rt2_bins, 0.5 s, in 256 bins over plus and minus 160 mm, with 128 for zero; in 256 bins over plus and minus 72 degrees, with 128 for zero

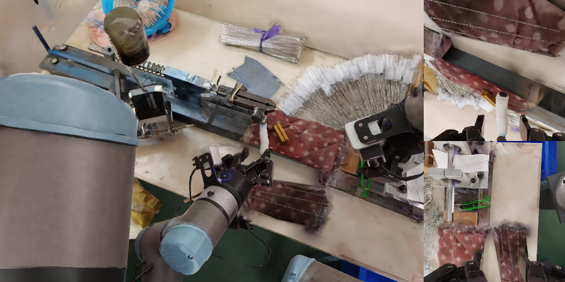R 290 -278 245, 0 2 -100, -94 33 0, 48. L 349 -87 120, 76 -48 -44, 30 86 -42, 48. Camera 84 9 764, 42 1 -91, 2 -100 0

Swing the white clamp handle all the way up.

0 128 128 128 128 128 128 117 152 106 117 119 133 132 158
